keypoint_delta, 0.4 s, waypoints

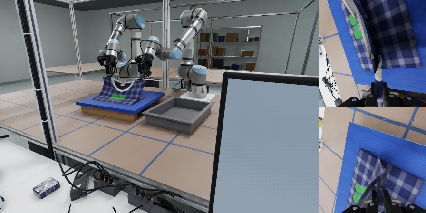R -360 221 1282, -3 80 -60, 5 60 79, 12. L -116 205 1192, -23 78 -58, 53 61 59, 12. Camera 411, 0 31 95, 100 0 0

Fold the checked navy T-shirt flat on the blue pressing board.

R511533524492490491489479469 L511537526485477473499488489
